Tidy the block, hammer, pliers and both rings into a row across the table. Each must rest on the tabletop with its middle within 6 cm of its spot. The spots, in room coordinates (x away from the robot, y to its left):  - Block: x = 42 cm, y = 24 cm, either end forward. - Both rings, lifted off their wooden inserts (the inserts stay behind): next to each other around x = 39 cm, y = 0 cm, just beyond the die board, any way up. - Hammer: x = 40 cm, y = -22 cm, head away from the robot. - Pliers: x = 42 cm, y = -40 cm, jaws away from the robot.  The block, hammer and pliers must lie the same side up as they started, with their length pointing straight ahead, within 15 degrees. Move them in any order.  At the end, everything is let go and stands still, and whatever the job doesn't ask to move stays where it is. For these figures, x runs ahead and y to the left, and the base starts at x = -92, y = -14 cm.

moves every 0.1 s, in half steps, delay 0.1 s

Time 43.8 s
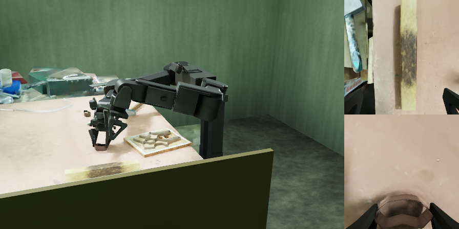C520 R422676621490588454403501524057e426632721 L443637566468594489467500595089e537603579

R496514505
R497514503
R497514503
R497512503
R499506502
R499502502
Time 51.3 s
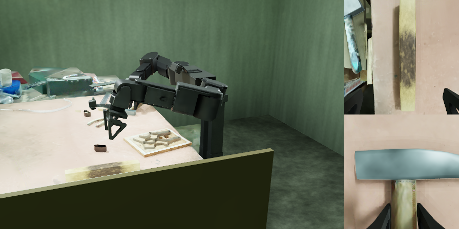C520 R443679749489594468405500532027e467618839 L443637566468594489468500595089e536603579

R500498500500500500476
R500498500500500500476
R500498500500500500476
R500488500
R500480500
R500460500
R496444499
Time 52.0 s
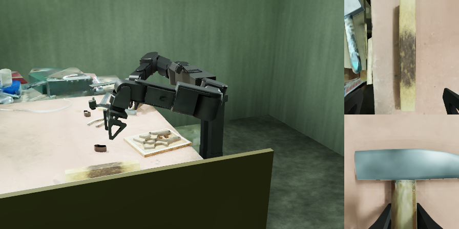C520 R444678750492595469405503532026e467618839 L443637566468594489468500595089e536603579

R490426494496500509490
R491422496497500507490
R491446494496500509490
R491472494496500509490
R499486497
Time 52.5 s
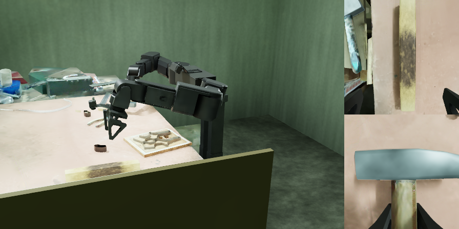C520 R443667750492595469406502533026e469617840 L443637566468594489468500595089e536603579

R500486496
R500486496
R500486496
R499488497
R499492497
R498496499
